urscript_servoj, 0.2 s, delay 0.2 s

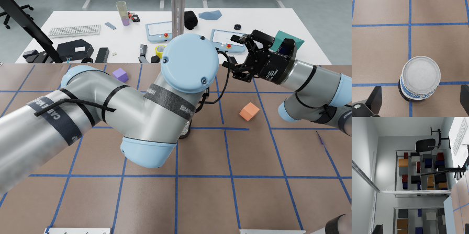R joints 72 -70 108 -223 -12 94, 607 -150 426, 49 87 0, -1 0 -100, 87. L joints -122 -97 -95 -51 106 -28, 513 -16 326, 50 -1 -87, -1 -100 0, 88. Camera 201 0 734, 49 0 -87, 1 -100 0
servoj([1.2591, -1.2134, 1.8812, -3.8971, -0.2103, 1.6485]) # right
rq_move(1) # right
servoj([-2.1317, -1.6928, -1.6641, -0.8837, 1.8427, -0.4903]) # left
rq_move(0) # left

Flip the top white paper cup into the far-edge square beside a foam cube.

servoj([-2.1348, -1.7095, -1.6556, -0.8804, 1.8434, -0.4963]) # left
